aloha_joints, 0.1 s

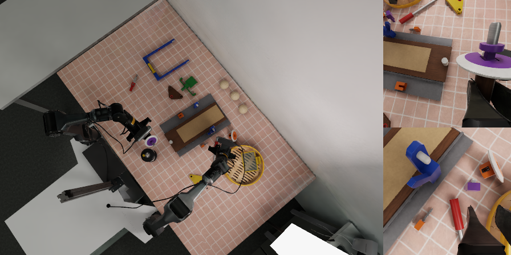R joints 4 124 -101 18 47 -38, 526 -215 87, 40 25 -88, 53 -85 0, 30. L joints -25 83 -64 -35 57 75, 256 59 195, 12 -58 -80, -99 -9 -9, 20. Camera 341 -178 1400, 9 11 -99, 78 -63 0
[-0.444, 1.448, -1.122, -0.604, 0.993, 1.316, 0.20, 0.070, 2.166, -1.754, 0.319, 0.820, -0.665, 0.30]

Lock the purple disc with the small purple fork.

[-0.444, 1.448, -1.122, -0.604, 0.993, 1.316, 0.00, 0.090, 2.200, -1.770, 0.304, 0.777, -0.620, 0.29]
